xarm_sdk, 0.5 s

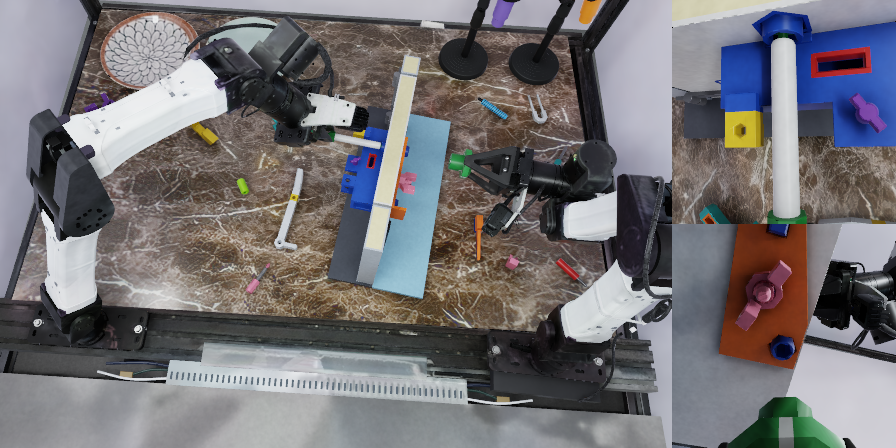R 286 -239 171, 15 99 0, -26 4 96, 45. L 322 6 182, 14 -53 -84, -95 15 -26, 16. Camera -156 -26 926, 39 1 -92, 6 -100 2
right.set_servo_cartesian([286.1, -238.6, 170.7, 89.9, 15.2, 171.2])
right.set_gripper_position(414)
left.set_servo_cartesian([322.4, 5.6, 182.3, -163.0, -29.0, -107.5])
left.set_gripper_position(145)

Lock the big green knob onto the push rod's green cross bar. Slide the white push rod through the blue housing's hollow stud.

right.set_servo_cartesian([286.1, -238.6, 170.6, 89.9, 15.3, 171.2])
right.set_gripper_position(308)
left.set_servo_cartesian([321.0, -3.8, 180.8, -163.2, -28.7, -107.3])
left.set_gripper_position(0)
